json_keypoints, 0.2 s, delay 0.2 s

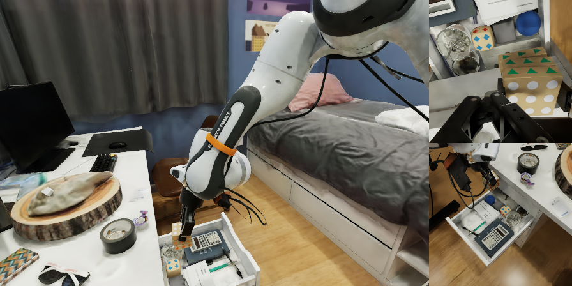R 495 333 22, 6 31 -95, -96 28 3, 57. Camera -15 442 526, 85 -38 -37, -42 -91 -3
{"arm": {"points": [487.7, 296.1, 136.3, 532.1, 322.0, 21.2, 458.2, 343.5, 23.3]}}

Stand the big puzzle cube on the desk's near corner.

{"arm": {"points": [442.3, 383.0, 231.6, 468.5, 408.5, 115.8, 432.6, 419.2, 116.1]}}
